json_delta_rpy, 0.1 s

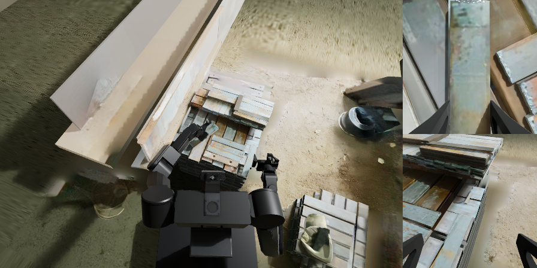R 378 -324 109, 94 -1 -35, -1 -100 -1, 99. L 557 34 29, 29 -33 -90, -73 -69 1, 42. Camera -163 41 1288, 50 1 -86, 2 -100 1

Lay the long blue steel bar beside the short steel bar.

{"left": {"position": {"x": 0.7, "y": -2.6, "z": 6.7}, "rotation": {"roll": 0.5, "pitch": -0.6, "yaw": -1.2}, "grip": 0.27}}
